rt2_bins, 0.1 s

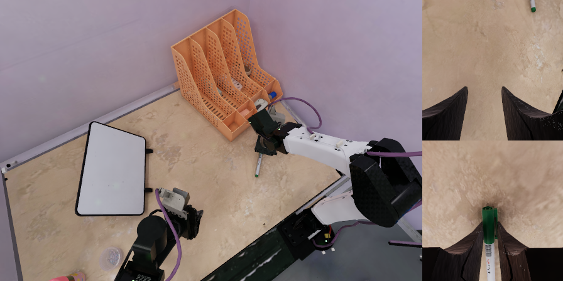R 296 -336 17, 30 -36 -89, -76 -65 1, 15. L 227 8 113, 38 -78 -49, -79 -55 26, 39. Camera 138 -2 740, 37 -22 -90, -53 -85 -1

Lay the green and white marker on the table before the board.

0 128 132 140 130 125 128 255 128 128 128 128 128 128 142
